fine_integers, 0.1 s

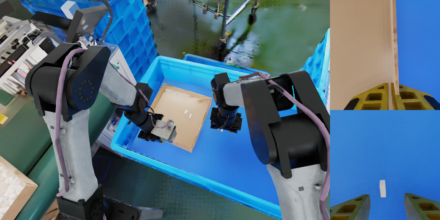R 379 -34 35, -2 -1 -100, 3 -100 1, 35. L 282 168 52, -7 -46 -89, -99 13 1, 2. Camera 80 -20 744, 40 28 -87, 30 -94 -16
37942,-3442,3500,31319,390,-258,3535,28233,16799,5230,18053,-20616,4386,234

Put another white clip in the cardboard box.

38011,-3395,3613,31362,427,-277,3532,28247,16797,5228,18047,-20618,4387,156
